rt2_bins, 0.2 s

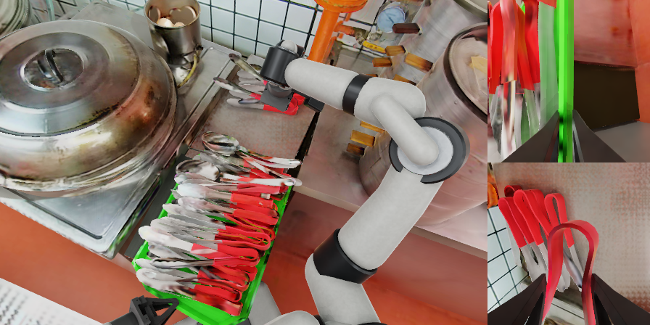R 551 -331 169, 32 -34 -88, -56 69 -47, 39. L 224 101 -9, 8 -89 -44, -30 40 -87, 10. Base. Camera 125 27 764, 42 -27 -87, -44 -90 7

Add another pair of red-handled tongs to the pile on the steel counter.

0 143 111 127 117 125 130 255 128 128 128 128 128 128 255 128 128 128
